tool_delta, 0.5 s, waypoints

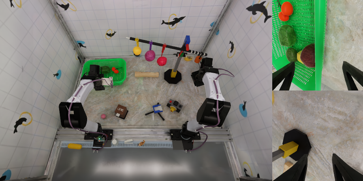R 397 778 521, 11 91 41, 28 36 -89, 37. L -293 809 539, -3 87 49, 5 49 -87, 72. Camera 945, -3 87 50, 100 4 0

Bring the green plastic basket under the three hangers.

R500500500500500500499 L501500536499500500488
